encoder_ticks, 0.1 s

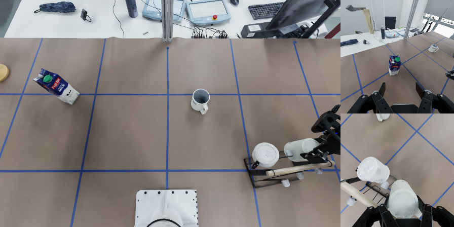R joints 45 -121 131 -65 119 12, 274 -548 175, 0 0 -100, 68 -74 0, 78. L joints -81 -74 -101 -168 -140 -29, 448 619 296, 46 -47 -75, -59 -80 14, 88. Camera 192 -13 795, 35 -1 -94, -1 -100 1
2561,677,3534,1308,3404,2186,78,1129,1206,898,136,452,1720,88

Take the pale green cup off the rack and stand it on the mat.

2599,677,3568,1255,3425,2150,62,1137,1189,936,3,462,1677,88
